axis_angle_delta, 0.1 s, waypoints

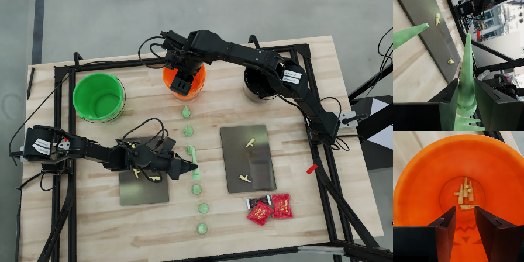R 255 -7 110, 13 24 -96, 88 -48 0, 21. L -65 -1 102, -17 -95 -26, -36 -19 91, 17. Camera -194 -6 1035, 25 -2 -97, -11 -99 -1

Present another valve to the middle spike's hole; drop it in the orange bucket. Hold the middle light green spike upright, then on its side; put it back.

right position: 0.0 0.0 0.5; rotation: -0.96 0.26 -0.08 0.5; gripper: 2.1
left position: 0.0 0.0 0.0; rotation: 0.14 0.96 0.22 9.7; gripper: 0.0
